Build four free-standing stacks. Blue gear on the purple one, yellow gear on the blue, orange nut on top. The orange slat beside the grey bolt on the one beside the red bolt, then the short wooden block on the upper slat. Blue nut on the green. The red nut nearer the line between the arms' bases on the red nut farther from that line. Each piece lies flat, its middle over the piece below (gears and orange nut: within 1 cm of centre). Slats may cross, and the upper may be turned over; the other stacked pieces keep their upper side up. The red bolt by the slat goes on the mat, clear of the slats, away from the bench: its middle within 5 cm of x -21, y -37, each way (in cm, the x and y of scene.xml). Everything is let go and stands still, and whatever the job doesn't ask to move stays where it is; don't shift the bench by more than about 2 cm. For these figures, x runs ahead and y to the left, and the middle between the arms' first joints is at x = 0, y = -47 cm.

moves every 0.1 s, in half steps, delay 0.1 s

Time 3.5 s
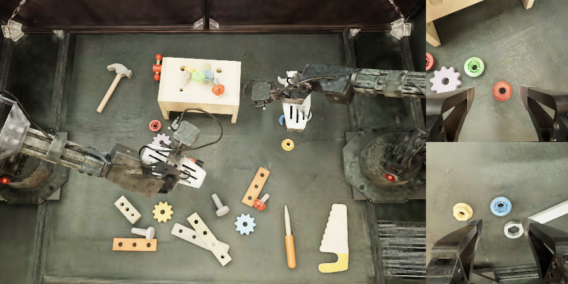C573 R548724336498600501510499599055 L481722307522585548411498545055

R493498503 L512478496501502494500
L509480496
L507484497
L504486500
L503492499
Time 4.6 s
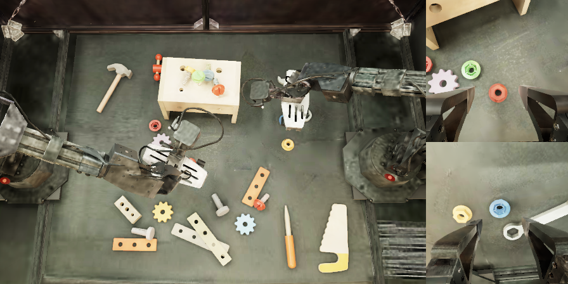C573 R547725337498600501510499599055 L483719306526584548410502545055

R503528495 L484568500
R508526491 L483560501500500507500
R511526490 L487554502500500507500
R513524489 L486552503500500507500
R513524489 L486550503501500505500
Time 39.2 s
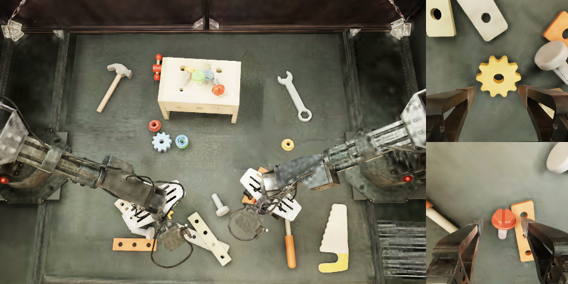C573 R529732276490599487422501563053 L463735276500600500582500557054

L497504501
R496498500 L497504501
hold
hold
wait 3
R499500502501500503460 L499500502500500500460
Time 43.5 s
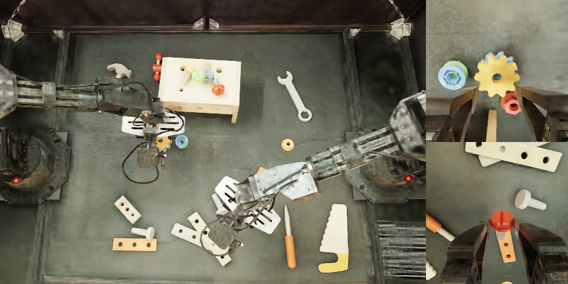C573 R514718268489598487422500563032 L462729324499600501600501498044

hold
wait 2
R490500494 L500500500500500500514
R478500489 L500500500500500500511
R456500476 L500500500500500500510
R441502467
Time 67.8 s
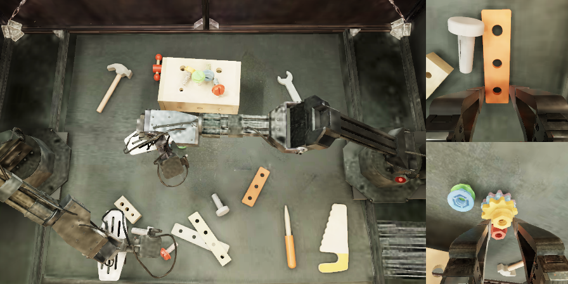C573 R462726318492599512411498455032 L440735251500600499500501600030

R505506499499500497518
R504506500
R504506500
R504504500
R504504500
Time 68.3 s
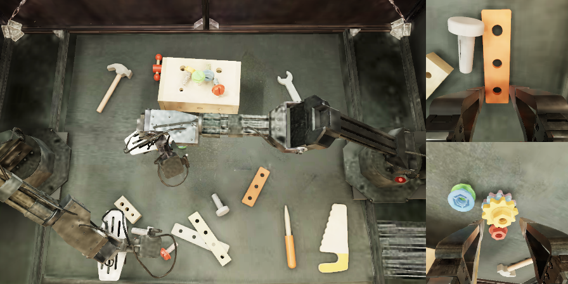C573 R462726318493599512411499454049 L440735251500600499500501600030

L499488502
L499476502
R498486499 L499448502
R498476499 L503426499
R497476501 L508440495
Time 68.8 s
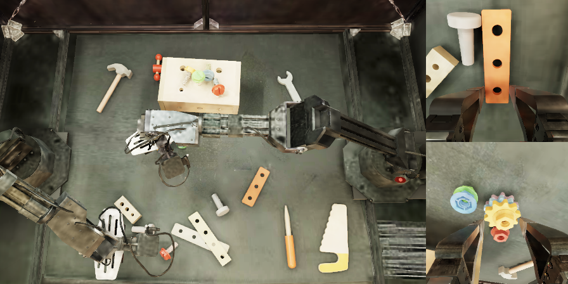C573 R464726318495599512411501455049 L438728252499600500500500600030

R502450501499498502505 L515450498
R506426501498498503505 L521456501
R505428503 L522462499
R521430508497500505500 L540474508
R540432510 L556482515
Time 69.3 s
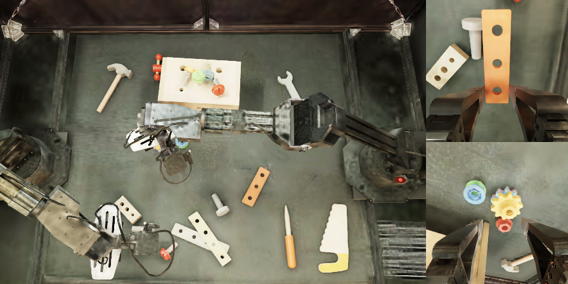C573 R466717318495599511411501455054 L441721253499600500501500600030

R555432514495500501500 L569486525
R563446512 L576494529
R570462512494500499500 L581496532
R574470509 L585496533
R554480507 L564498525
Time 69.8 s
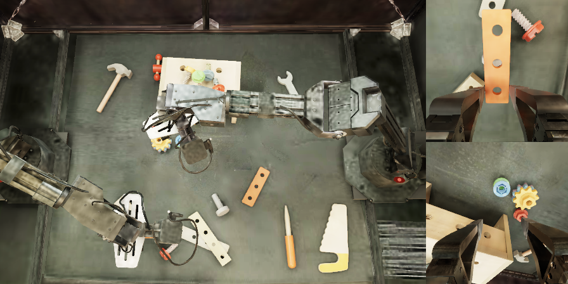C573 R482706321496600507411499455054 L457720261499600499501501600030

R555486505497498498500 L564498525
R564492506495498497500 L572496524
R575492508495500497500 L582494531
R555494505 L564496525
R558500505495498497500 L566494526
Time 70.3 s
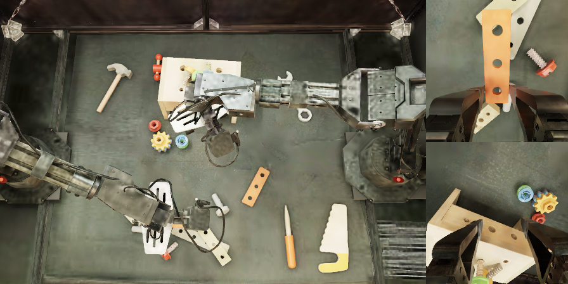C573 R495704323497600504411499455054 L470720267499600499500501600030

R565504504495498497500 L572496527
R575502508495500497500 L583494533
R556504508 L565494528
R557506511495498497500 L565492528
R563508515495498497500 L572494527
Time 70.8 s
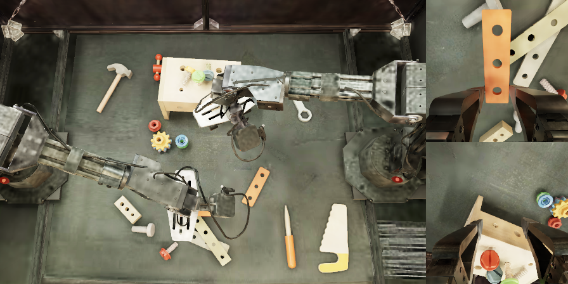C573 R509703325498600501411499454054 L483721273498600499501501600030

R574508521 L583492533
R555508517498500496500 L565492528
R554510523 L565492528
R559514533496500495500 L572494527
R569514541 L581494532
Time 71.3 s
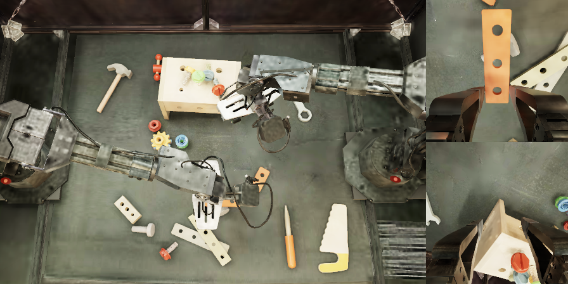C573 R522702331499600499411498455054 L497722280498600499501501600030

R566516554 L581498537
R559520557 L581502537
R554522561 L578506533500498496490
R551528563 L565512528
R545532562 L552512522
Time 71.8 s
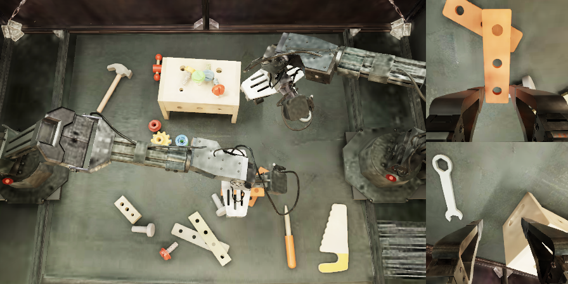C573 R534705345499600499411498455054 L511726287497600499500501600030

R537536555 L544512517
R526530542 L534506513
R517536529 L526502511
R515542521496498495500 L521500508
R514544515496498495500 L520498505
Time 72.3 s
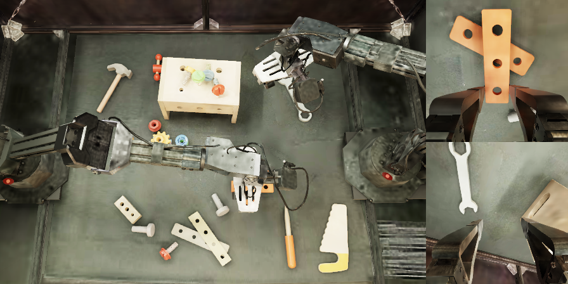C573 R539708353497600500411498455054 L516731289497600499500501600030

R512540514496500495500 L517498506
R510538511496500495500 L517494506
R509536508495498492500 L516492505
R509536505495498492500 L513492506
R506538501496500495500 L512494503
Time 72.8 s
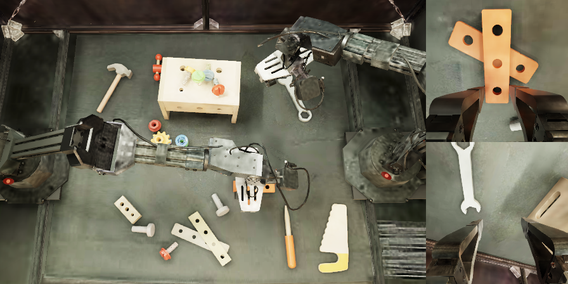C573 R540711355497600500411498455054 L517733289497600499500501600030

R506540501496500495500 L512496503
R507536500497498493500 L511496504
R505528499495498492500 L510496503
R507524497495498492500 L510494503
R504522498496498495500 L510494503
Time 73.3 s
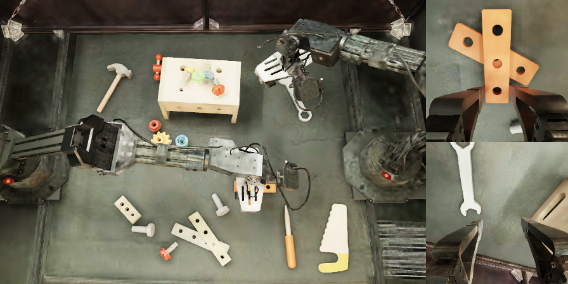C573 R540713356497600500411498455054 L517733289498600499500501600030

R504520498496500495500 L507494504
R504522498496500495500 L507494504
R505516499 L504494505
R503510499 L503494502
R503506499 L503494502
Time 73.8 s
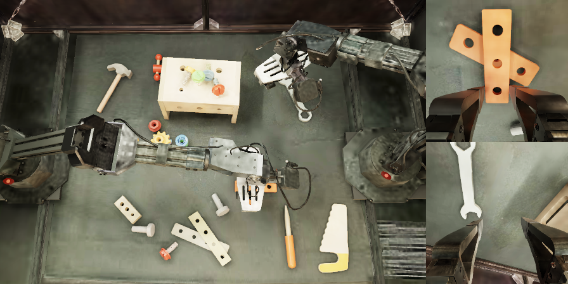C573 R541716356499600499411499455054 L518733290499600499499501600030

L501494498
L499496497
L499496497
L499496497
L499496497
L499496497
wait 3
L501502498
L501506498
L501504498
L500504500
L498504499502500501522
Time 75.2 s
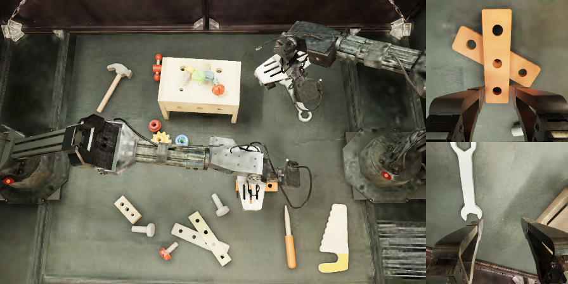C573 R541716356499600499411499455054 L518733290500600499499501600031

L498504499502500501522
L499504497500500500519
L499504497
hold
hold
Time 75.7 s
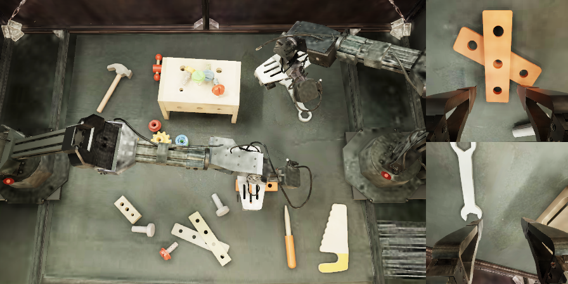C573 R541716356499600499411499455054 L518733290500600500499500600051

hold
L498490499
L498480499
L486458496500506500500
L475436492499510497500
L453438486500516493500
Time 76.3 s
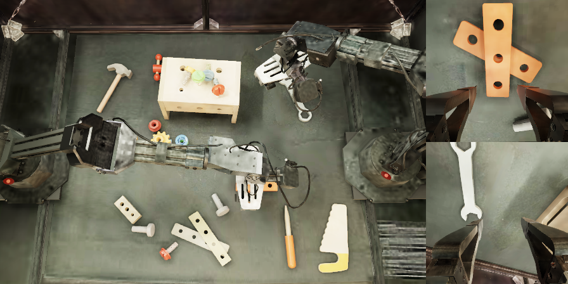C573 R541716356499600499411499455054 L515730290498600500501500600051

L434456481500520493500
L428470480500522493500
L425482478499522495500
L423490481500524493500
L418496481499524495500
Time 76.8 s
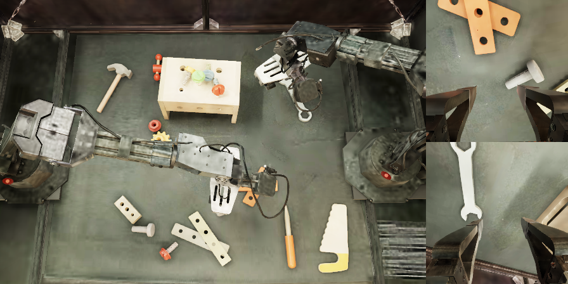C573 R541716356499600499411499455054 L498723286503600499519501598051

L419498479499526495500
L417498478499528495500
L419500479499528495500
L417502478499528495500
L416504480498528496500
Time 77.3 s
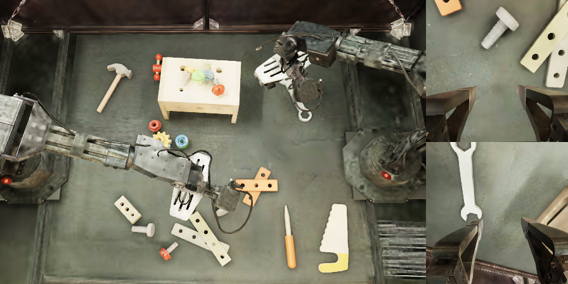C573 R541716356499600499411499455054 L482722282507600497537500593051

L416506480498526496500
L416506480498526496500
L415508479498526496500
L415508479497526498500
L416512480498524499500
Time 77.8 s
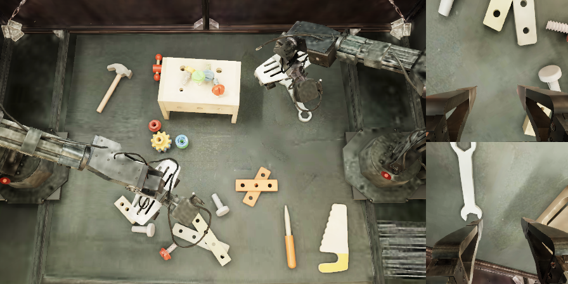C573 R541716356499600499411499455054 L462722278510599493557500582051

L420514482498522499500
L428514484498518499500
L444514488499514502500
L454520491501510503500
L460522492501510503500
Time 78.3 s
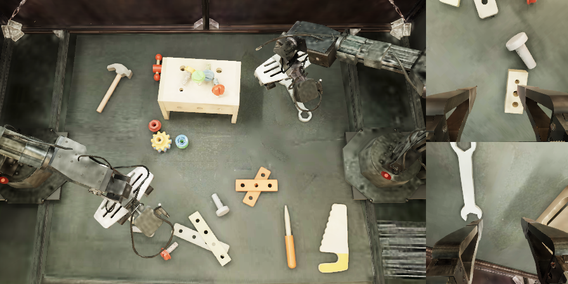C573 R541716356499600499411499455054 L450722275512599490565500576051

L465524493501508503500
L471522494501508503500
L475520494500506504500
L475518494500506504500
L481522496500504504500
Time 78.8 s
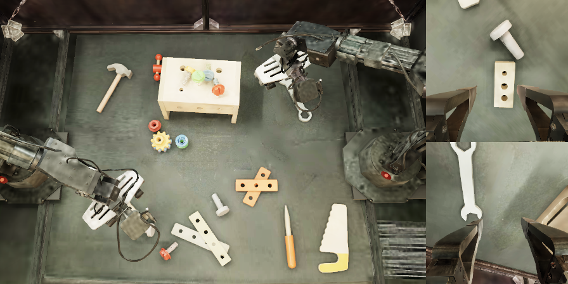C573 R541716356499600499411499455054 L445724274512599489569500573051

L485526498502504504500
L487528499502504504500
L487524499501504505500
L490522501501502505500
L493518500501502505500
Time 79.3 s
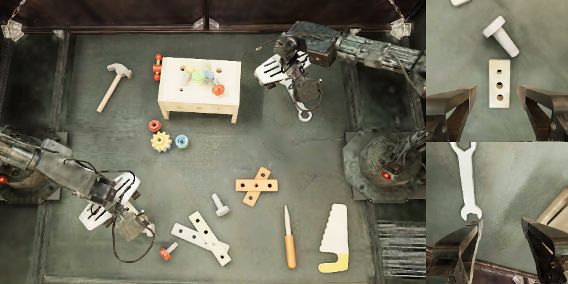C573 R541716356499600499411499455054 L444726273513598488570499572051

L493518500501502505500
L492518502503502507500
L492518502503500507500
L492514502
L495508501
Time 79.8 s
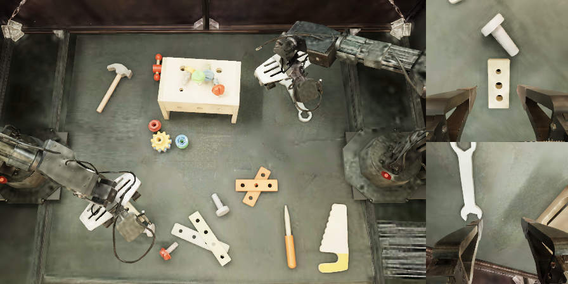C573 R541716356499600499411499455054 L443727273511599489570500571051

L496506500
hold
hold
hold
hold
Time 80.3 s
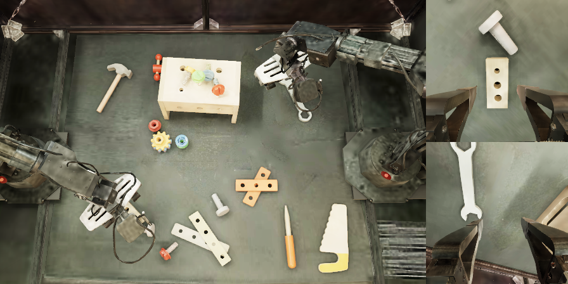C573 R541716356499600499411499455054 L443728273510599489570500571051

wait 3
L499508502
L499516502
L497522501
L499520502
L499518502
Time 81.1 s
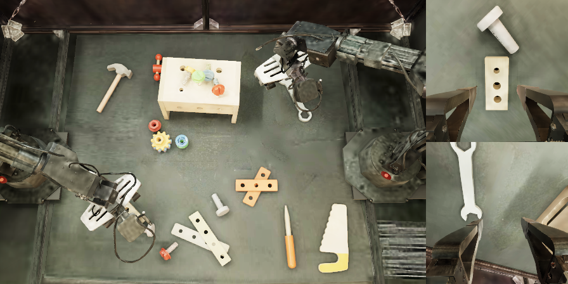C573 R541716356499600499411499455054 L442731274510599490570501572051

L500512500
L500510500
L500512500
L503510499
L507506497
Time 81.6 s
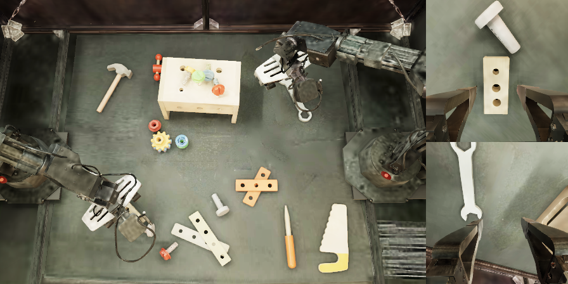C573 R541716356499600499411499455054 L442734274510599490569501572051

L507502497
L507498497
L509496496
L508496498
L507496497
L507496497
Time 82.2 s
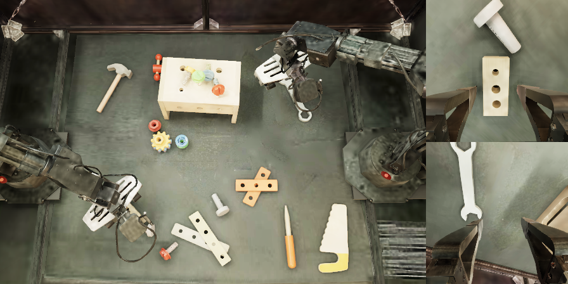C573 R541716356499600499411499455054 L442734274509599490570501572051

L507496497
L507496497
L505498499
L503498499
hold
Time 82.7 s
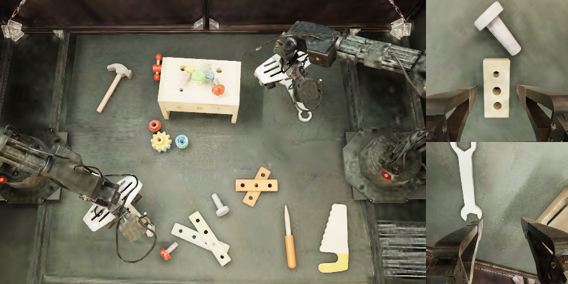C573 R541716356499600499411499455054 L442734274510599489570501571051

hold
hold
L503498499500500500460
L500500500500500500460
L499500502500500500463
L499500502500500500471
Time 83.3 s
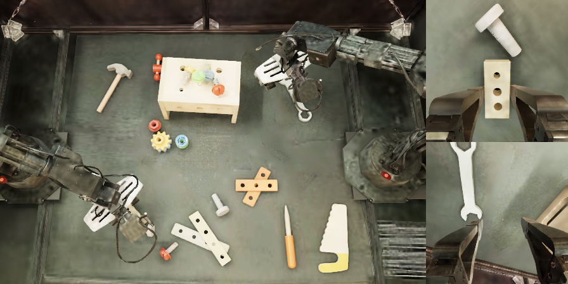C573 R541716356499600499411499455054 L443734273510599489570500571030

L499500502500500500471
L500500500500500500471
L500490500
L500478500
L515456502
L534438506498496499490
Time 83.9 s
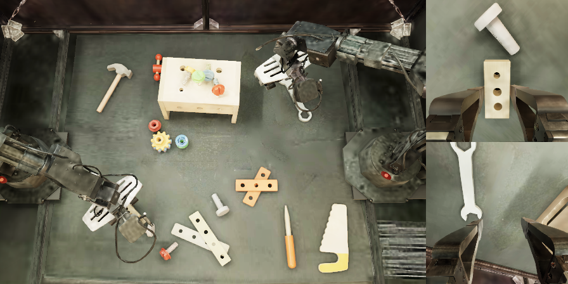C573 R541716356499600499411499455054 L443731273509599489571501571030

L557448513
L575462519501494498490
L579476520500492500490
L579486520500494500490
L584492520500492500490
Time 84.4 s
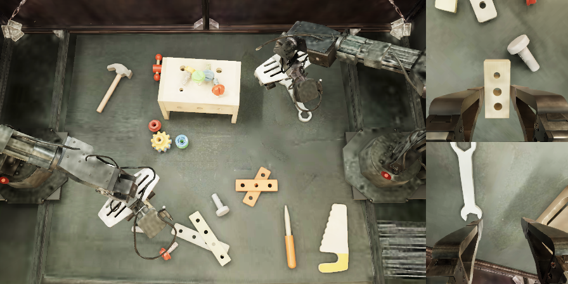C573 R541716356499600499411499455054 L457723276511599489568500573030

L586496519500492500490
L586498519500492500490
L585498518500492500490
L584498520500492500490
L585496521500492500490
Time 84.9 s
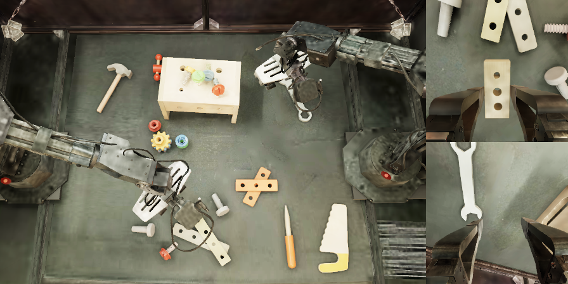C573 R541716356499600499411499455054 L475723280511599490564501577030

L587496522500492500490
L587496522501494498490
L585494521499494497490
L587494522499492497490
L587492522499492497490
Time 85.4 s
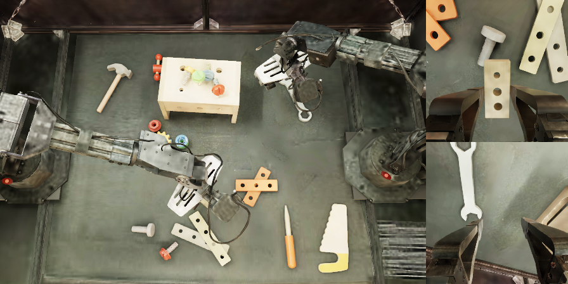C573 R541716356499600499411499455054 L494724283511599491561501579030

L585490521501492498490
L587490522501492498490
L586490524498492499490
L587492522499490497490
L578492521499492497490
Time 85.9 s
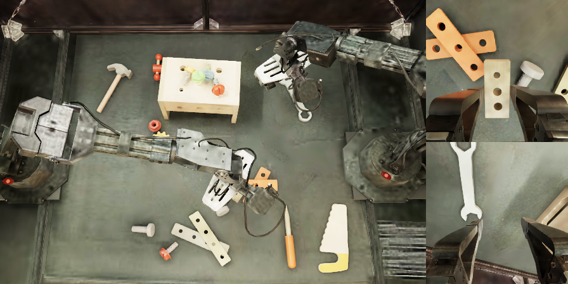C573 R541716356499600499411499455054 L514725287510599491557501582030

L568492520499492497490
L553490516499494497490
L543494514499494497490
L533500511499494497490
L528500512500494496490
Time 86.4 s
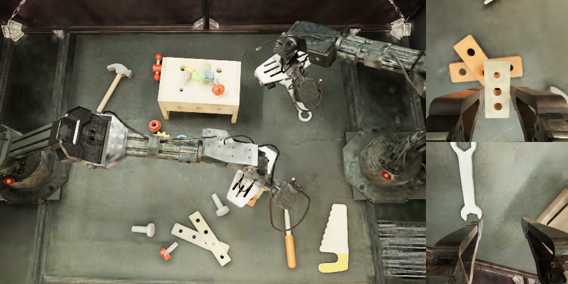C573 R541716356499600499411499455054 L523728289510599492556501583030

L524496510500496496490
L522494511
L517490510
L513490510499496497490
L509494508
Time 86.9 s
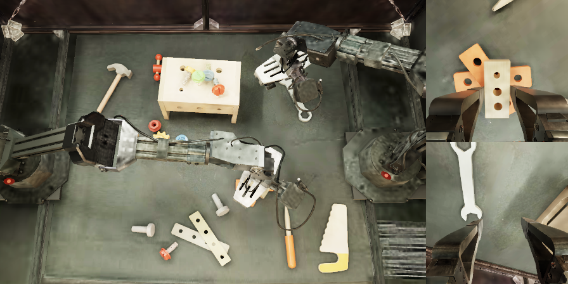C573 R541716356499600499411499455054 L526730289510599492555501583030

L508496507
L505496508
L505496508
L503494507
L502494508
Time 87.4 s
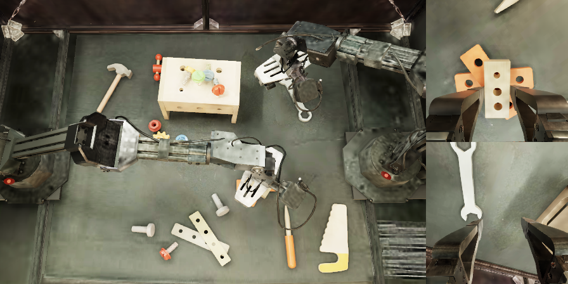C573 R541716356499600499411499455054 L526730289511599492555501583030

L502494508
L502494508
L502494508
L501494505
L500494507
L500496507
L501494505
L501494505
L501496503
L501496503
L501496503
L501496503
L501496503
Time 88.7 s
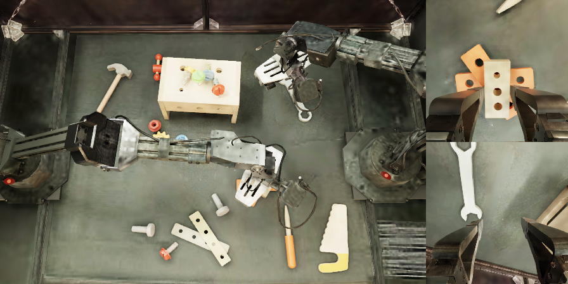C573 R541716356499600499411499455054 L527730290511599491554501584030

L500496500
L500496488
L499496483
L499496486
L498498487
L500496488
L500498488
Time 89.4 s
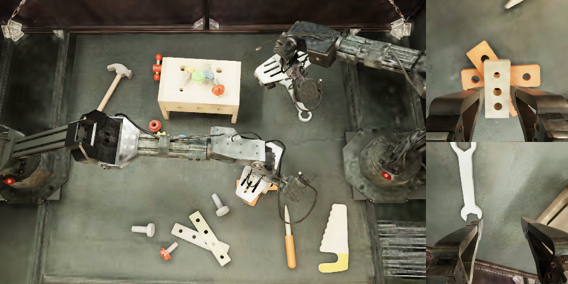C573 R541716356499600499411499455054 L527730292511599492553501585030

L500496493
hold
L502498504
L502498504
L502498504
L502498504
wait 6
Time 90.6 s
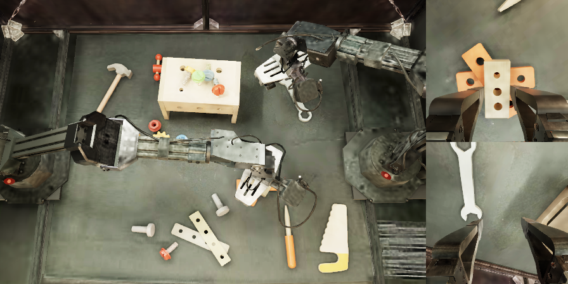C573 R541716356499600499411499455054 L526730290511599492554501584030

hold
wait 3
L499504502
L499508502
L499508502
L497508501
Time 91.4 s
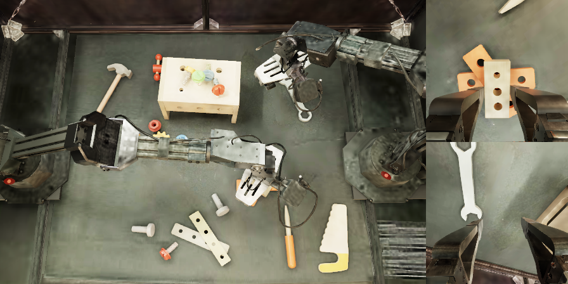C573 R541716356499600499411499455054 L527730290512599492554500584030

L496508502500500500522
L496508502500500500522
L495506501499500502519
L496502502
L496504502
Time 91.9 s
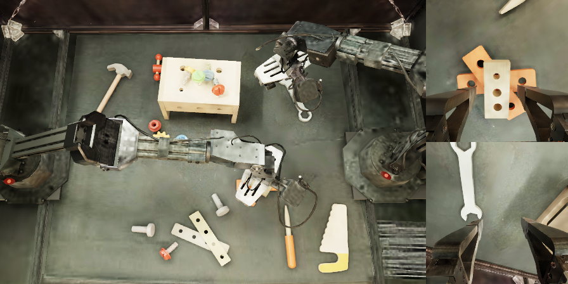C573 R541716356499600499411499455054 L527731290512599491554501584051

L498502503
L498502503
L498490503
L500474500
L484444495502500501500
